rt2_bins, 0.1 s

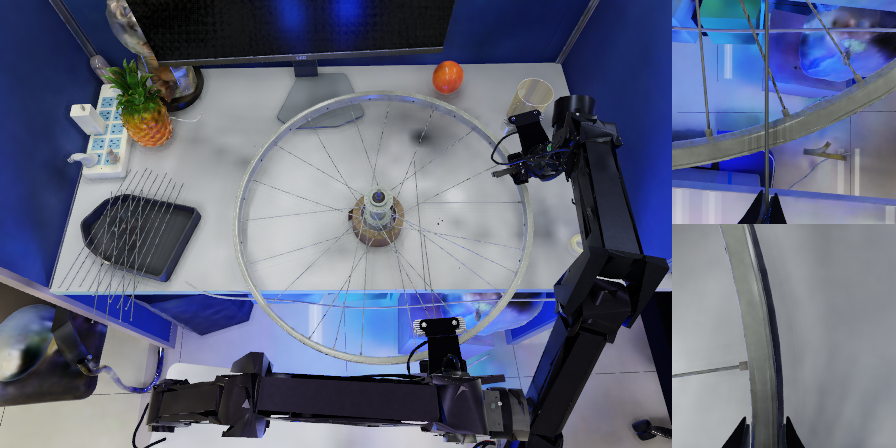R 520 -312 91, 35 16 -92, 39 -92 -1, 13. L 113 -164 104, 43 -8 -90, 14 -98 15, 1. Camera 12 -14 886, 40 7 -91, 11 -99 -2

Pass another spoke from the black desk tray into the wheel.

0 128 128 128 128 128 128 255 140 129 127 129 128 128 255
